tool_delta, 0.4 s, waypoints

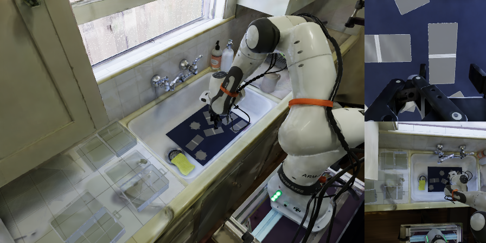R 182 974 905, 3 100 2, 26 1 -96, 61. Camera 868, 0 73 69, 100 0 0

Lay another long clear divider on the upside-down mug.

R498496510502498497501
